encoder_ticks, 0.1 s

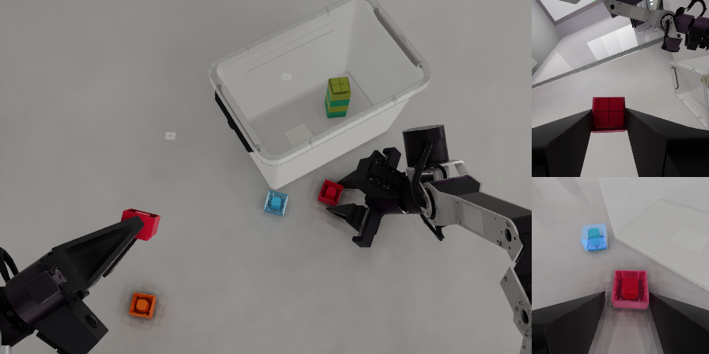R joints 8 120 63 -3 -37 -47, 411 -123 14, 28 65 -70, 91 -41 -2, 46. L joints -4 56 27 53 54 91, 256 131 362, 48 -84 24, 42 -2 -91, 31. Camera 49 11 946, 40 -2 -92, -5 -100 0
2139,3413,2759,2011,1628,1516,46,2007,2687,2358,2646,2667,3084,31

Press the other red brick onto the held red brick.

2144,3414,2758,2022,1639,1523,2,2007,2687,2358,2646,2667,3084,0
